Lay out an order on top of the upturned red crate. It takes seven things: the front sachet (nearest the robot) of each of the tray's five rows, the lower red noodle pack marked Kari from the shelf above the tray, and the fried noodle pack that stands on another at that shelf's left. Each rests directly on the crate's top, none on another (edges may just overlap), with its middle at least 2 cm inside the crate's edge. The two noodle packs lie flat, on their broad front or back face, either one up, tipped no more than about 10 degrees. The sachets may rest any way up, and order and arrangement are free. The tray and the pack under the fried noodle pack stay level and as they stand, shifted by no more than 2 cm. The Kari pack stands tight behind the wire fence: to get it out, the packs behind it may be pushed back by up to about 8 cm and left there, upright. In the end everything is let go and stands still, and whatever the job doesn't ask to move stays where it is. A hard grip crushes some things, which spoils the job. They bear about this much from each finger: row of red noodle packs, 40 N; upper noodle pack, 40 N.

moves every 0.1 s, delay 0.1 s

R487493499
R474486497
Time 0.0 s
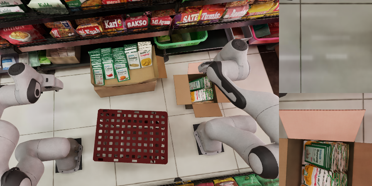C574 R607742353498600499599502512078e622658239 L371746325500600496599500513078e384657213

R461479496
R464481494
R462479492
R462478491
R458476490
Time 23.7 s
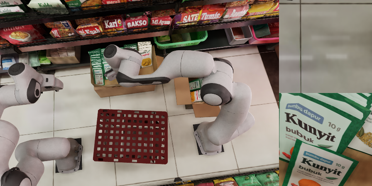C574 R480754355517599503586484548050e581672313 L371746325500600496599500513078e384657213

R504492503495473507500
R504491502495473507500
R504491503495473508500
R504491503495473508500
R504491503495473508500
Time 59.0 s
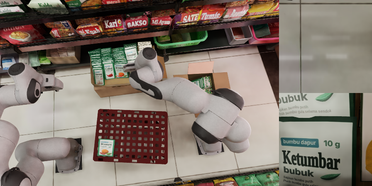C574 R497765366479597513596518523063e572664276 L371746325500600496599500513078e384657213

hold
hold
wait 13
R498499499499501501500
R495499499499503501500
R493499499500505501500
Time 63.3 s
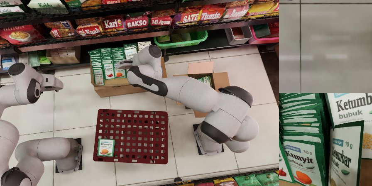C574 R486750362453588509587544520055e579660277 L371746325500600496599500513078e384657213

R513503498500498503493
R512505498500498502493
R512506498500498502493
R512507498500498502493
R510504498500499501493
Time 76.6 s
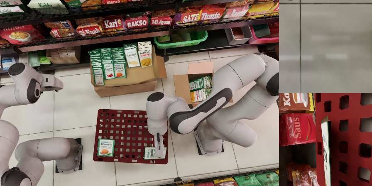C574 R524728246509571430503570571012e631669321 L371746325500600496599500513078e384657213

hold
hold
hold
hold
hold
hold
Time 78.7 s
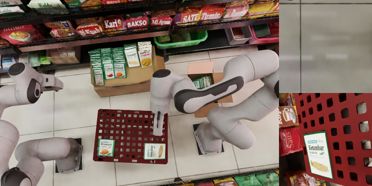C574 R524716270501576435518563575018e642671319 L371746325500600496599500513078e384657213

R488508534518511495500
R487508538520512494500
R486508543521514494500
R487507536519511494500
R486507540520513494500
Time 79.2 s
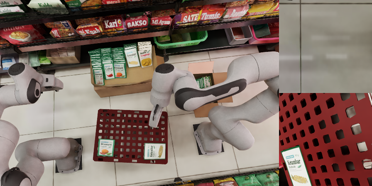C574 R522718283496585448534550579018e644668314 L371746325500600496599500513078e384657213

R485507544521514493500
R487506536518511494500
R486506540519512494500
R486506544521514493500
R487505536518511494500
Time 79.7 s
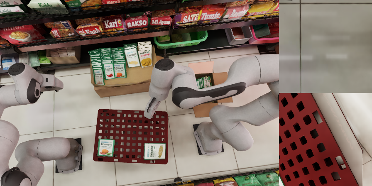C574 R520720294494592461548537579018e643664309 L371746325500600496599500513078e384657213

R486505540519513494500
R485507544521514493500
R486506537519512494500
R484507540519513494500
R483509544521514494500
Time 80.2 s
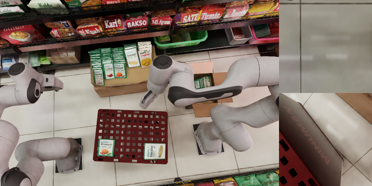C574 R518722308495597478565520574018e640660303 L371746325500600496599500513078e384657213

R484508537518511495500
R483510540519512494500
R482512544521514494500
R483510539518511495500
R482513542519512494500
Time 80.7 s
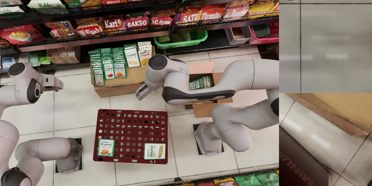C574 R517725321499600495577505563018e634657298 L371746325500600496599500513078e384657213

R482515546520513494500
R483513540518511495500
R483515542519512494500
R482517545520513494500
R483515540518511494500
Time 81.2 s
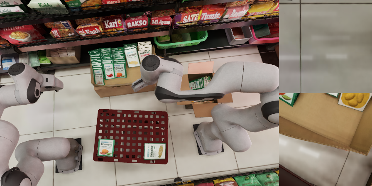C574 R514730333505599509587491549018e624654293 L371746325500600496599500513078e384657213

R483517543519511494496
R482519546520512493500
R483517541519510494500
R483518543519510493500
R482518542519510493500
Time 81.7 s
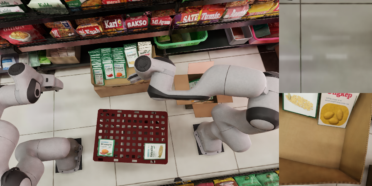C574 R513736346513597522593481532013e612653288 L371746325500600496599500513078e384657213

R483516540519510493500
R484512531516506494500
R484510527514505495500
R484508524512504496500
R485507523511504496500
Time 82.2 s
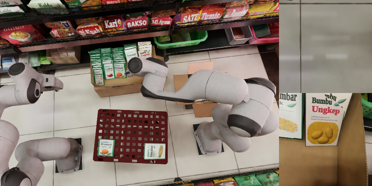C574 R511742356522592533594472517013e598654282 L371746325500600496599500513078e384657213

R485507521510503497500
R485507518509503497500
R485507515508502498500
R485507514508502498500
R485507514507502498500
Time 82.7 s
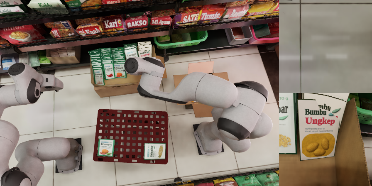C574 R511744361526589538594468509013e591655280 L371746325500600496599500513078e384657213

R485507513507501498500
R486505511506500498500
R486504509506499498500
R486503506505499499500
R487502505504499499500
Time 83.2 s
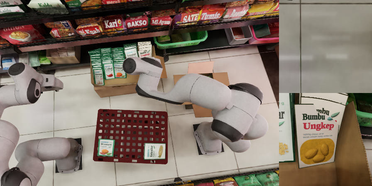C574 R510745363529587540594467505013e587657278 L371746325500600496599500513078e384657213

R487502505504498499500
R487502505504498499500
R489502504503498499500
R492503503
R496502502
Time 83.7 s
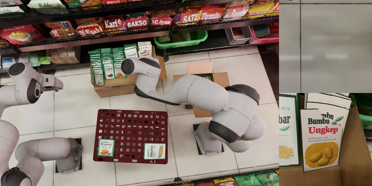C574 R508745364528586542594467505013e584658277 L371746325500600496599500513078e384657213

hold
hold
R502498499
R502498499
R502498499
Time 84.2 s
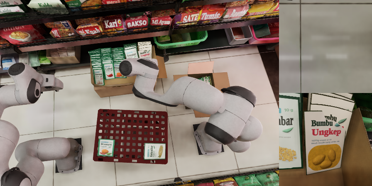C574 R506746365529585544594466504013e581659276 L371746325500600496599500513078e384657213

R502499498
R502499498
R501499498
R501499498
R501499498
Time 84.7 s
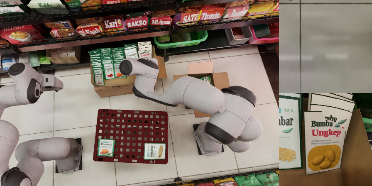C574 R506745365529585544594466505013e582659276 L371746325500600496599500513078e384657213

R501500498
R502501498
R502502498
R502502498
R501502498
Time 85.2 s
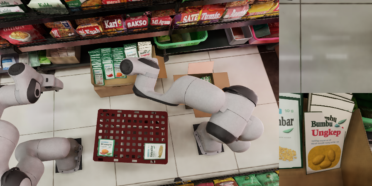C574 R507745365528586543594466506013e583658277 L371746325500600496599500513078e384657213

hold
hold
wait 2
R500499515505500501500
R500498530509500501500
R501497545513500501500
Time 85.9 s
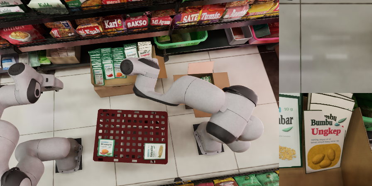C574 R507745365527586543594467506013e582659277 L371746325500600496599500513078e384657213

R502498542512501500500
R501499546514501498500
R498499550516500498500
R496497556519500498500
R496497547516500497500
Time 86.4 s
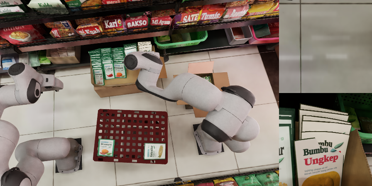C574 R508745378523583551596472502013e579660277 L371746325500600496599500513078e384657213

R496501548516501496500
R494504550516501496500
R493504542514501497500
R494509534511501497500
R493514526508501497500
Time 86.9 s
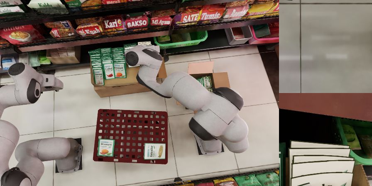C574 R509745392523576561596471499013e571665278 L371746325500600496599500513078e384657213

R492512517506501498500
R492508513505501499500
R492504510504501499500
R492502509504502500500
R496505506504502500500
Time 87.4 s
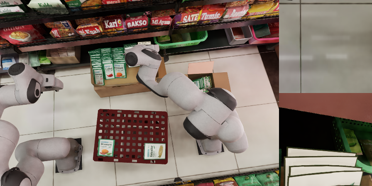C574 R509748395524574563595470499013e567668279 L371746325500600496599500513078e384657213

R501508504504503500500
R505511500503503500500
R508513497503503500500
R509514493503503501500
R509513489503503501500
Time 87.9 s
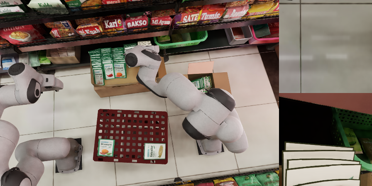C574 R509750395525573563595470497013e566669278 L371746325500600496599500513078e384657213

R508513486503502501500
R507513484502502501500
R507513484502502501500
R508514483502503501500
R509515482502503501500
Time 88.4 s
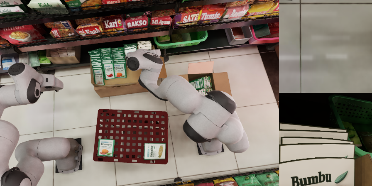C574 R511754391525574563596472494013e566669275 L371746325500600496599500513078e384657213

R509515481502503500500
R509514480
R509513479
R508511484
R507508489
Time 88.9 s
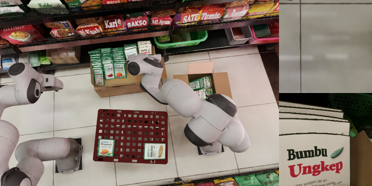C574 R513757386526574562596473492013e566668272 L371746325500600496599500513078e384657213

R506506494
R505503497
R499489500501500500500
R493474503499500500500
R490473491491500500510
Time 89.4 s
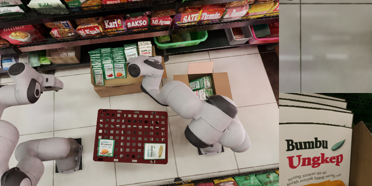C574 R513758384526574562596473492013e567668271 L371746325500600496599500513078e384657213

R489476478482499500510
R490482465474498500516
R491487458470498501511
R494490470478498501507
R496491474479497501511
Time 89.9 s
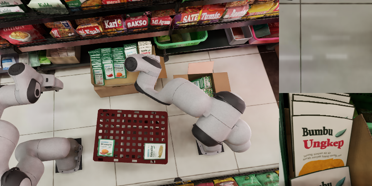C574 R510753377527583548596472496033e572664273 L371746325500600496599500513078e384657213

R497493477481497500511
R497494477481498500507
R496494483486498500500
R496493485487498500511
R497494487488498500511
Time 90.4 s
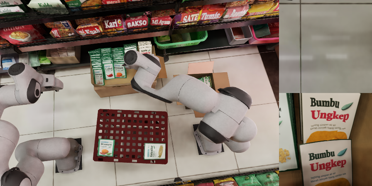C574 R509752367525593529596473504046e578661276 L371746325500600496599500513078e384657213

R498494487489498500507
R498494488489498500500
R498494488489498500500
R497493489489498500500
R497493489490498500500
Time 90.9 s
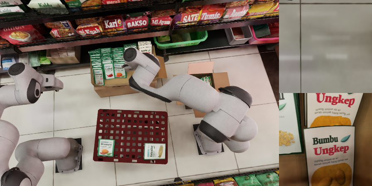C574 R508751363525595519596473507055e578661277 L371746325500600496599500513078e384657213

R498493492492498500500
R499494495494498500500
R499494497495498500500
R499495498496498500500
R499495498496499500500
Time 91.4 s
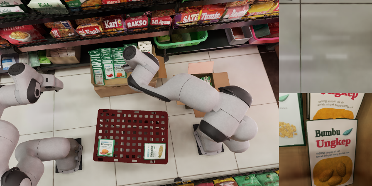C574 R507751361525596515596474509055e578661277 L371746325500600496599500513078e384657213

R499495498496499500500
R499495499497499500500
R500496500
R500498499
hold
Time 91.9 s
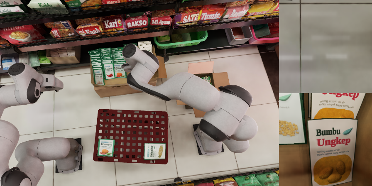C574 R507750361525596512596474510055e578661278 L371746325500600496599500513078e384657213

hold
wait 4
R502512507500499500500
R503521512
R503527517501498500500
R503530519502497500500
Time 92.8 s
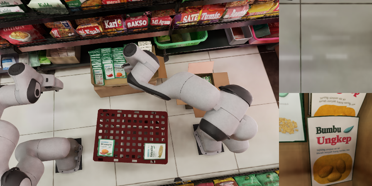C574 R508751361524597510596475512055e578661279 L371746325500600496599500513078e384657213

R501529518503497499500
R500526515503498499500
R499522513503498499500
R498518511503498500500
R499516510503498500500
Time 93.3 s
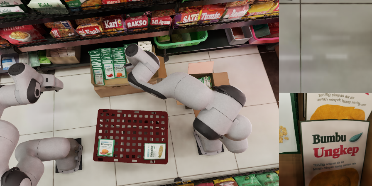C574 R509759365525596510596474513055e574664279 L371746325500600496599500513078e384657213

R500515509503499500500
R501515508
R501516507
R500513507
R499511507
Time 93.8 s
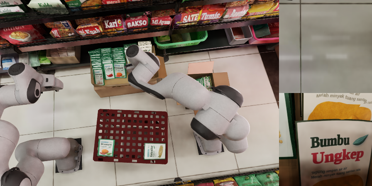C574 R510762366525596510596474513055e572665279 L371746325500600496599500513078e384657213

R498508507503499501500
R497507506503499501500
R498507506
R498507506
R499506505
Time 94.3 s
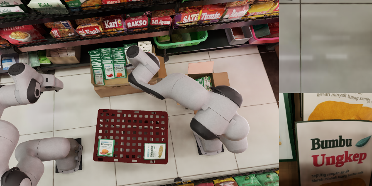C574 R510763366524596511596475513055e571665279 L371746325500600496599500513078e384657213

R499504504
R500502503
hold
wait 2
R502500502
R505500502
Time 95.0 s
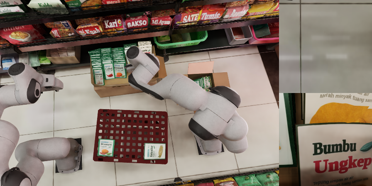C574 R510764367524596513596474514055e570666279 L371746325500600496599500513078e384657213

R507500501
R509500501
R508500499
R507500498
R506500497
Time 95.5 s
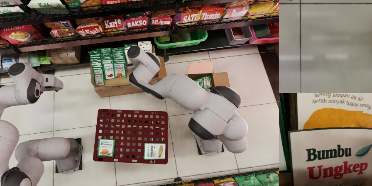C574 R511764369524596513596475513055e570666279 L371746325500600496599500513078e384657213

R505500496
R506497496
R506495496
R507493495
R507491494
R508488494
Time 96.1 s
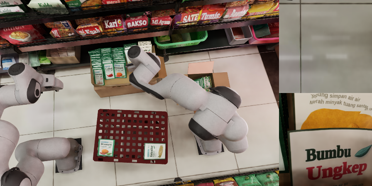C574 R511764369524596514596474513055e570666279 L371746325500600496599500513078e384657213

R510485493
R511482493498501498500
R513480492498501497500
R515477492499501495500
R517475492499502493500
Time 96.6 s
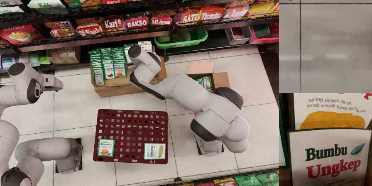C574 R512761368523596514596475513055e572664278 L371746325500600496599500513078e384657213

R519475491499503490500
R520475491500504488500
R521475492501506485500
R517473493503506483500
R510477494503506485495
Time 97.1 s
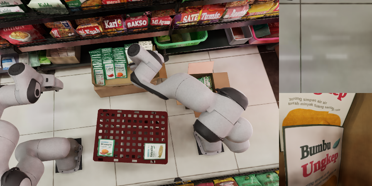C574 R517756366533593512593465513055e574663277 L371746325500600496599500513078e384657213

R505483496503505487495
R499490500504504491493
R494495501505504493493
R491498501505503494493
R489499500504503495493
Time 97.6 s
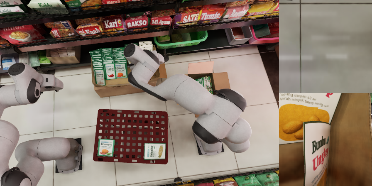C574 R519753365541590511590457511037e573664276 L371746325500600496599500513078e384657213

R490498499503503496493
R492496499502504497493
R495495500502504497493
R496494499501505498493
R496494499501505498495
